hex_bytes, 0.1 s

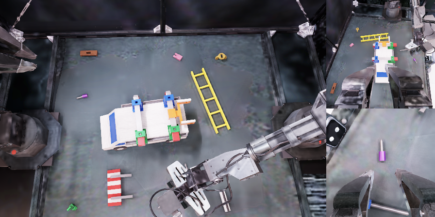R 42 768 -9, -41 87 -28, -57 -1 82, 31. L -222 349 211, 75 66 12, 16 -1 -99, 15. Camera 822, 1 94 34, 100 -1 0

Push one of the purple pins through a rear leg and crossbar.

80E7FA8638008008008BF800800800800800800C83
